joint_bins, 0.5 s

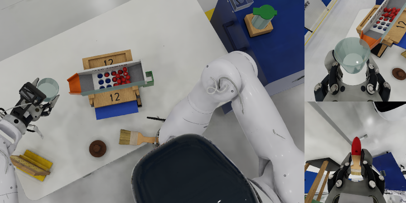R joints 24 -87 -59 -112 -142 -30 -8, 268 -54 46, 12 14 -98, -80 59 -2, 26. L joints 21 -42 -34 -70 55 -49 0, 583 183 291, 43 -80 -42, -89 -33 -31, 75. Camera 195 26 1299, 17 -11 -98, -52 -85 0

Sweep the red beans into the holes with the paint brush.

110 172 146 108 167 110 163 0 131 93 154 202 135 118 192 76
